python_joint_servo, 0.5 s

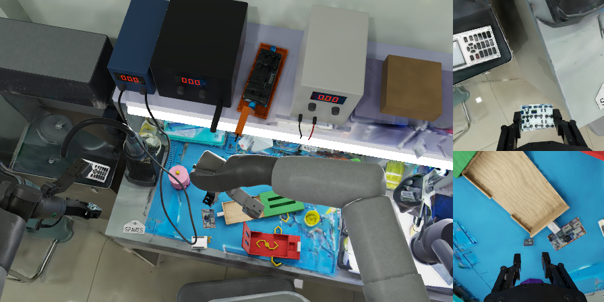R joints 87 -4 -121 -63 -61 -56 14, 413 51 96, 2 3 -100, -82 57 0, 30. L joints -58 70 83 -76 -53 42 -40, 410 408 77, 16 -29 -94, -55 -82 16, 45. Camera 127 42 1163, 37 -3 -93, -8 -100 0
right.servo_j([1.515, -0.061, -2.116, -1.099, -1.061, -0.971, 0.243])
right.gripper.move(0.030)
left.servo_j([-1.006, 1.219, 1.452, -1.330, -0.924, 0.729, -0.693])
left.gripper.move(0.045)

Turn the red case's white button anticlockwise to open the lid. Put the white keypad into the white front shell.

right.servo_j([1.512, -0.061, -2.118, -1.096, -1.063, -0.972, 0.242])
left.servo_j([-1.036, 0.840, 1.351, -0.829, -0.918, 0.769, -0.540])
left.gripper.move(0.035)
